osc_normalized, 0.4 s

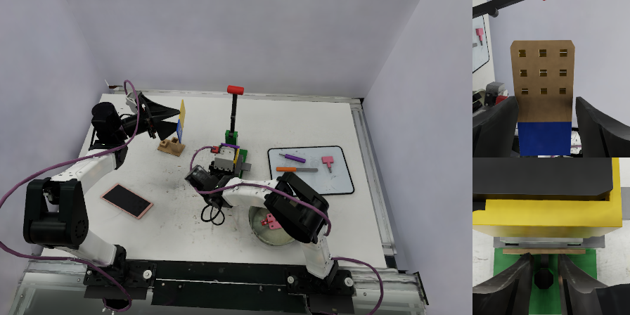R 329 0 47, 84 -14 -53, -17 -99 0, 21. L 385 139 293, 53 -85 -1, 2 0 100, 55. Camera -152 -48 935, 54 1 -84, 3 -100 1

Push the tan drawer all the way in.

[0.000, 0.001, -0.001, 0.000, 0.000, 0.000, 0.53, 0.000, 0.000, 0.000, 0.000, 0.000, 0.000, 0.70]
